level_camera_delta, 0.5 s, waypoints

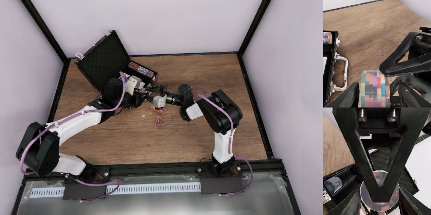R -77 744 494, -97 -2 23, 14 -85 51, 39. L -98 739 494, 65 48 59, 75 -23 -62, 42. Camera 923, -1 87 49, 100 1 0

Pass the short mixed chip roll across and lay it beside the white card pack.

R500500500500500500490 L498500502500499500471
